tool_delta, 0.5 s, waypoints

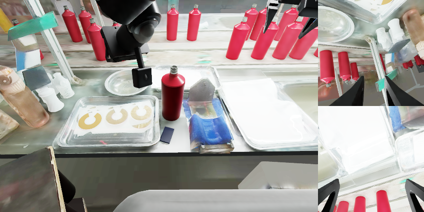R 354 166 468, 0 100 9, -93 -3 37, 89. L -124 202 390, -61 67 42, -71 -23 -66, 26. Base. Camera 467, -1 70 71, 100 1 0

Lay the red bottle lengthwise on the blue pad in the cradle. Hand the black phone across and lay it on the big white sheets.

R500500500 L500500500500500500499 B525496500
